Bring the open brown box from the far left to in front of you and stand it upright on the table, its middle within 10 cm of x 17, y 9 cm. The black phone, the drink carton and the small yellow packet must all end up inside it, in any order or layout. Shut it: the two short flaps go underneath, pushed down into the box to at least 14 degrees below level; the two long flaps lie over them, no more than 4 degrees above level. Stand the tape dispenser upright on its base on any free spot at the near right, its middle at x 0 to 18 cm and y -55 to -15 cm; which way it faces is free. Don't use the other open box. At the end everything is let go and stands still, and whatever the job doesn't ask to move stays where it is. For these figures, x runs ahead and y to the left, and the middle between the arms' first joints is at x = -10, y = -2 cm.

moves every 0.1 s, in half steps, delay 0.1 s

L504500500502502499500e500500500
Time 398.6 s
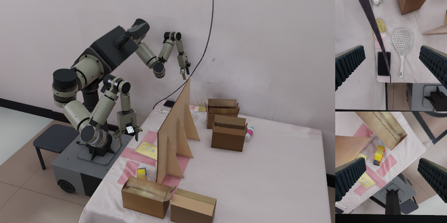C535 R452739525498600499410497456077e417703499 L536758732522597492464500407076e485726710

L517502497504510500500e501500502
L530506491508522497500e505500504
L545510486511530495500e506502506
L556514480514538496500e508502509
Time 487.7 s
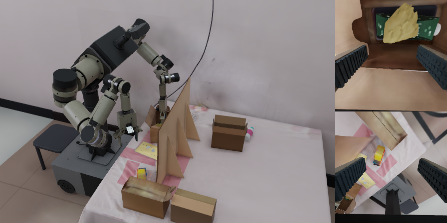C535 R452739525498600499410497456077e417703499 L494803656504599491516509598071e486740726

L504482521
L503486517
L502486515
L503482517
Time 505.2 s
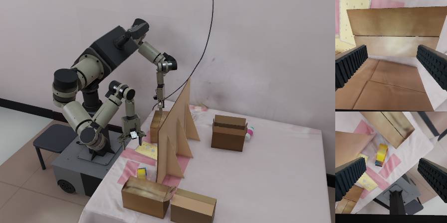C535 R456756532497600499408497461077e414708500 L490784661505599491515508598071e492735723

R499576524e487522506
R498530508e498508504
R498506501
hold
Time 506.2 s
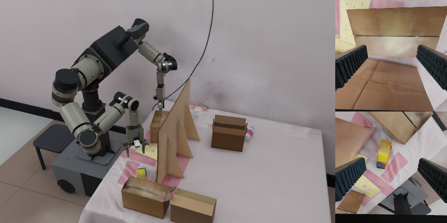C535 R459772539498600500405498468077e413711502 L490784661505599491515508598071e492735723

R518592529499524498500e510496505
R511596526499524498500e509498506
R503590520499520498500e509500506
R497574514500514500500e508500505
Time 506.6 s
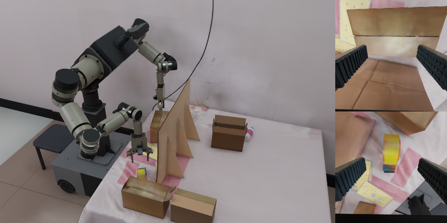C535 R462790545499600500401499484077e414711502 L490784661505599491515508598071e492735723

R495546508500510500500e505500504
R496516500e504500502
R497502499
hold
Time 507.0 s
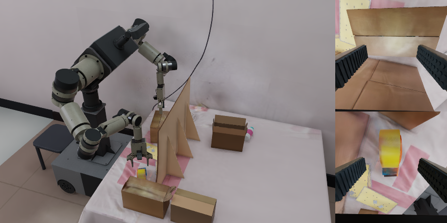C535 R461798546500600500400500490077e415711503 L490784661505599491515508598071e492735723

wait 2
R502512499
R503524501500498500500
R502528499498496501500e514486500
R502528499e519478500
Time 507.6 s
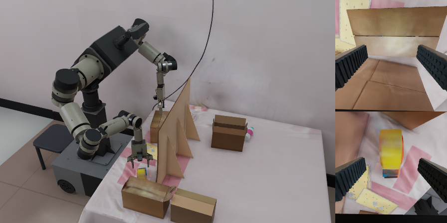C535 R462802546499600500401499489077e415711503 L490784661505599491515508598071e492735723

R502526496500496500500
R501516497
R499516498e514482500
R500524500e520478502
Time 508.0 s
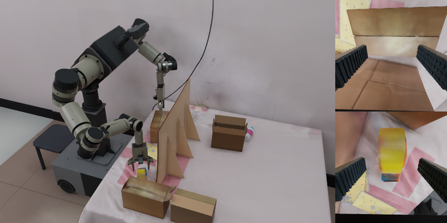C535 R462806546500600500401500487077e417709504 L490784661505599491515508598071e492735723

R501524497
R500522500
R498520501
R497520499e517484504
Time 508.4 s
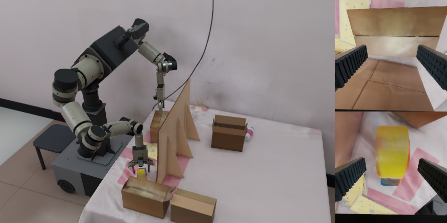C535 R462811546500600500401500488077e420707504 L490784661505599491515508598071e492735723

R499518498e521478503
R501514494
R500512500
R498510501
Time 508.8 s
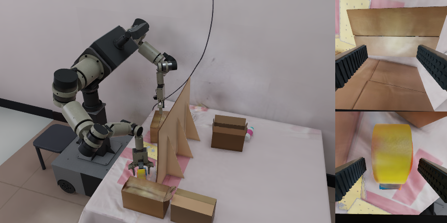C535 R462815546500600500401500487077e422705505 L490784661505599491515508598071e492735723

R498506501500500500460e512488504
R500502500500500500460e511486503
R501500497498500501467
R500500500500500500482
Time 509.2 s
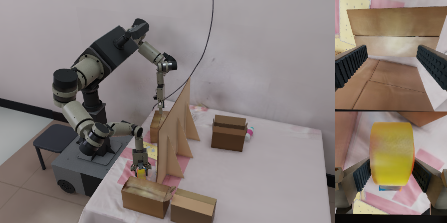C535 R462815546499600500401499488054e423704505 L490784661505599491515508598071e492735723

R500500500500500500482
R500500500500500500482
R496490505
R490478506
R491474508
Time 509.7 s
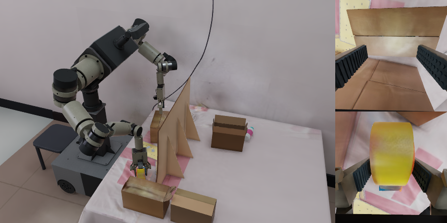C535 R461813546499600500401499487054e423703505 L490784661505599491515508598071e492735723

R493478507e507478496
R498488504e508482497
R502496499
hold
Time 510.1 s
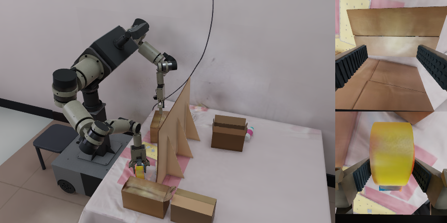C535 R460811547499600500401499488054e423701504 L490784661505599491515508598071e492735723

hold
R475504506e493508497
R426512525498498501490e475524490
R394510542e462538488
R417502540503502501490e468530489
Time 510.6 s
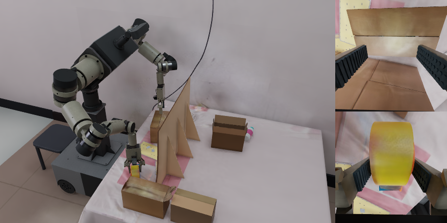C535 R450812551499600499401499487054e421703503 L490784661505599491515508598071e492735723

R464500518e485512495
R492500503
hold
hold
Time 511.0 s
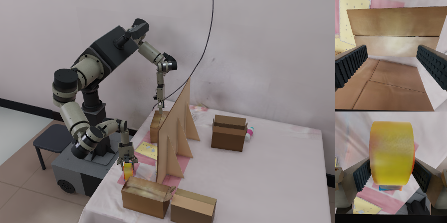C535 R443812554499600500401499488054e417707502 L490784661505599491515508598071e492735723

hold
R500512500
R500524500
R498522501
R498510501500498500523e510496505
R500502500500498500523e511490503
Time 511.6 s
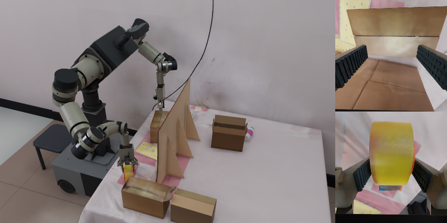C535 R442816555499600500401499487056e417708502 L490784661505599491515508598071e492735723

R501500497498500501519
hold
hold
hold
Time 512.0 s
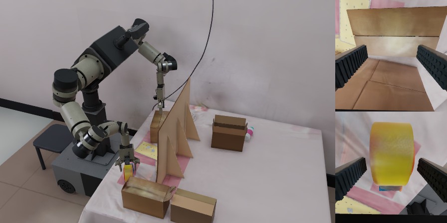C535 R443816554499600500401499487076e419706503 L490784661505599491515508598071e492735723

hold
R500488500
R500476500
R502472499
R502472499
R501472502
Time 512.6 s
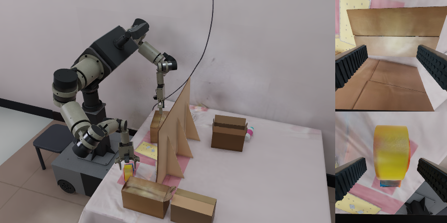C535 R442811554499600499401499487076e419704502 L490784661505599491515508598071e492735723

R501474502
R502474499
R502472499
R500472500
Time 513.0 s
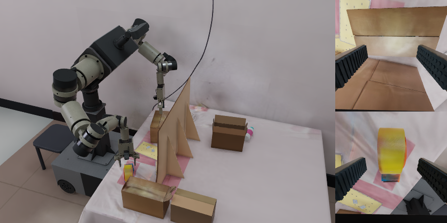C535 R443804554499600499401499487076e418702500 L490784661505599491515508598071e492735723

R500472500
R501472502e470530493
R499476503e471532495
R499488503
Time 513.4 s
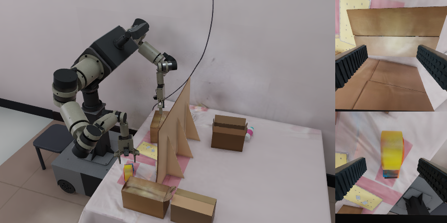C535 R443799554499600499401499488076e416703499 L490784661505599491515508598071e492735723

hold
hold
hold
hold
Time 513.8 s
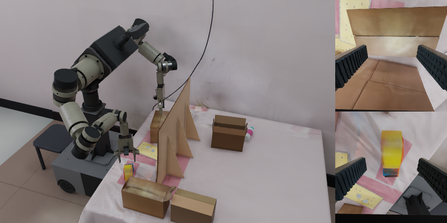C535 R443798554499600499401499488076e414705499 L490784661505599491515508598071e492735723

hold
hold
hold
hold
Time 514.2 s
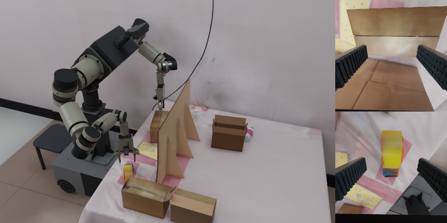C535 R443798554499600499401499487076e414705499 L490784661505599491515508598071e492735723

hold
hold
hold
hold
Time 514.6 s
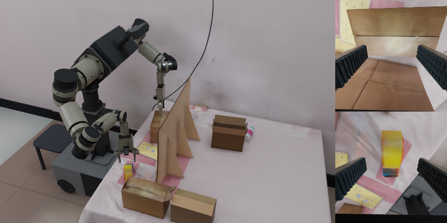C535 R443798554499600499401499487076e414705499 L490784661505599491515508598071e492735723

hold
hold
hold
hold
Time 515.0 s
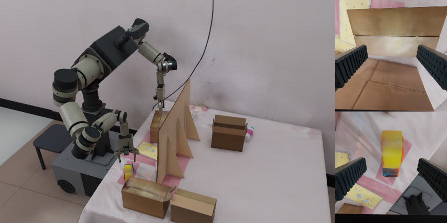C535 R443798554499600499401499487076e414705499 L490784661505599491515508598071e492735723

done
